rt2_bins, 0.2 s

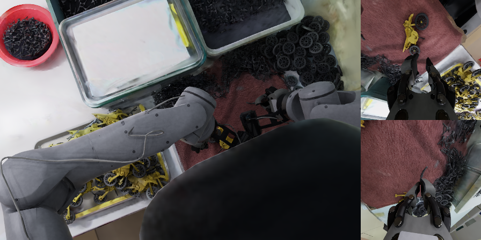R 280 -264 51, 33 16 -93, 94 3 34, 2. L 235 -67 84, -19 -16 -97, -64 77 0, 17. Camera 194 29 944, 14 -6 -99, -37 -93 0

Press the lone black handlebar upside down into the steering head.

0 127 132 128 132 125 158 255 128 128 128 128 128 128 217
